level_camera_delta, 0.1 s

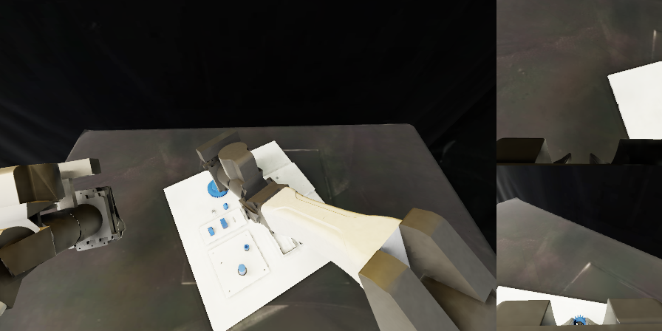R -93 500 316, -57 42 71, 78 0 63, 12. L -284 441 137, -13 82 56, 98 0 22, 21. Camera 553, -1 83 56, 100 1 0

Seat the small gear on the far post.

R500509499499500499488 L500500500500500500501
